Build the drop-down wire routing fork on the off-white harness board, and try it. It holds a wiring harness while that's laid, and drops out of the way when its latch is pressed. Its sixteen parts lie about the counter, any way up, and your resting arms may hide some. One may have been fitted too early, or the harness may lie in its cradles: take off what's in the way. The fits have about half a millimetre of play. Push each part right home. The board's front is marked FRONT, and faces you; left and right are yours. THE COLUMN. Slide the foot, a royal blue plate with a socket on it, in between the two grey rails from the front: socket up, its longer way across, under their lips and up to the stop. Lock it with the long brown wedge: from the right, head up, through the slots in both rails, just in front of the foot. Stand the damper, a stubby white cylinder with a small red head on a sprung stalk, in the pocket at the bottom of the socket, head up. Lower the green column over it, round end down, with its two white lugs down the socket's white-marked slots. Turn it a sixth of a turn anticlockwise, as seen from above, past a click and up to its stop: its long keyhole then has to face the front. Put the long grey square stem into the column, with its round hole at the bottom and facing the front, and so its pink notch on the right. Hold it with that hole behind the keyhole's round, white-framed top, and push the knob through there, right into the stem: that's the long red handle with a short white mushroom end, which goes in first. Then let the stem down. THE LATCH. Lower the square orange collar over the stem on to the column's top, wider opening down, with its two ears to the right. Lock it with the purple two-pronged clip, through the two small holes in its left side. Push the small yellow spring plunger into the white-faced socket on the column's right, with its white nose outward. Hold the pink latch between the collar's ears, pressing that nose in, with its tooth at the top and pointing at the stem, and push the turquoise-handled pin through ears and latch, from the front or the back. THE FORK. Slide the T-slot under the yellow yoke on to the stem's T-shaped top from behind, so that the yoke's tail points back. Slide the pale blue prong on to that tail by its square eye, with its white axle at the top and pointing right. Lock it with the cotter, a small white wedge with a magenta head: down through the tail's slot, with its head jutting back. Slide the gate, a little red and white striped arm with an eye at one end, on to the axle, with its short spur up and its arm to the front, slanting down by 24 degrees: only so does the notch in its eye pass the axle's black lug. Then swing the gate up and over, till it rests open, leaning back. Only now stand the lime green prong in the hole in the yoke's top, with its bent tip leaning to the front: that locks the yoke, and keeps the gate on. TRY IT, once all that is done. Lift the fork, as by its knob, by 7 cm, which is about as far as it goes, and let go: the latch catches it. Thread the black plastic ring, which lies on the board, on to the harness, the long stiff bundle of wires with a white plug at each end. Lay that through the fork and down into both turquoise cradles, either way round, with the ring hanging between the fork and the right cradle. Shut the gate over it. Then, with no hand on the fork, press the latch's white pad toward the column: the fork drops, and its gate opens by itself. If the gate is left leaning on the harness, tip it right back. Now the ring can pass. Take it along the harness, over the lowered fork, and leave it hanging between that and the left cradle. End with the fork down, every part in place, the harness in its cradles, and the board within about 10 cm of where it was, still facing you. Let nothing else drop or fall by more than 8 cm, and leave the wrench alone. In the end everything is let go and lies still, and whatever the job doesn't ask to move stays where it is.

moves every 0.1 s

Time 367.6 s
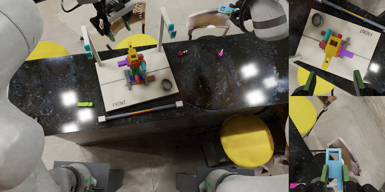C571 R584666398468574560537452579021e580571258 L479653360526593475423504437059e438570261

R466471498506487488490 L494489510489487494500
R465472498507486488490 L493489509489486494500
R466474498506487489490 L493489507489487494500
R465474498506487489490 L492488506489487493509
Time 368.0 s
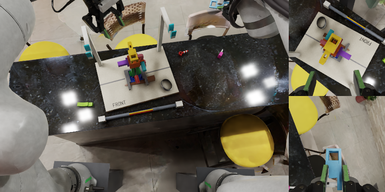C571 R572658398469574559520444580021e578569254 L475651361536589471433502425060e437571264

R464475497506486488490 L490487505489487492509
R466477497506487489490 L490487505490488493507
R464477497506487489490 L488486504491487492505
R463477497506487489490 L487485504491487492505
